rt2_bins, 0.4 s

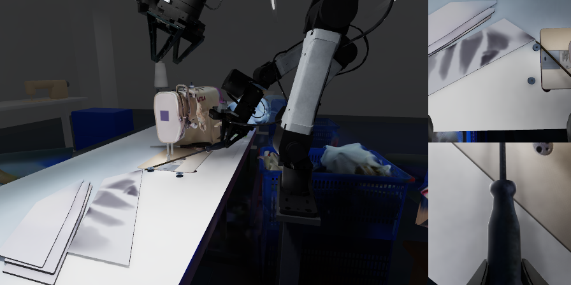R 210 -71 55, 47 19 -86, 66 -73 19, 23. L 276 204 305, 46 0 -89, -1 -100 -1, 98. Camera 45 723 265, 24 -94 -25, -97 -25 0

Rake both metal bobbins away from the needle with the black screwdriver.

0 113 147 128 138 136 130 255 128 128 128 128 128 128 0
